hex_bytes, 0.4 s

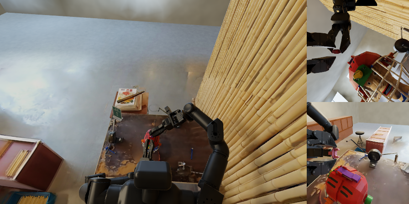R 11 974 532, -78 57 -25, 55 82 15, 34. L -6 993 488, 14 -27 95, -83 49 26, 25. Camera 1261, 2 75 66, 100 -2 0

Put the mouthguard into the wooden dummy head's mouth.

7FC808802800800800FFF8047E78D67EF80E7D7C24
